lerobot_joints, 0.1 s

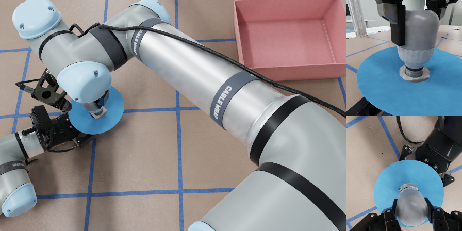R joints 129 -43 59 -106 -91 -116, 536 222 106, 0 0 -100, 43 90 0, 50. L joints -61 -138 -136 8 15 -274, 534 222 21, 48 -84 -26, -87 -50 0, 47. Camera 179 -15 798, 40 3 -91, -2 -100 -4
{"right_j1.pos": 128.6, "right_j2.pos": -43.1, "right_j3.pos": 59.0, "right_j4.pos": -105.9, "right_j5.pos": -91.0, "right_j6.pos": -115.9, "right_grip.pos": 57, "left_j1.pos": -61.2, "left_j2.pos": -137.6, "left_j3.pos": -135.7, "left_j4.pos": 7.6, "left_j5.pos": 14.6, "left_j6.pos": -274.0, "left_grip.pos": 54}

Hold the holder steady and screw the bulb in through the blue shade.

{"right_j1.pos": 128.5, "right_j2.pos": -42.7, "right_j3.pos": 60.0, "right_j4.pos": -107.2, "right_j5.pos": -90.9, "right_j6.pos": -115.9, "right_grip.pos": 10, "left_j1.pos": -61.2, "left_j2.pos": -137.6, "left_j3.pos": -135.7, "left_j4.pos": 7.6, "left_j5.pos": 14.6, "left_j6.pos": -274.0, "left_grip.pos": 9}
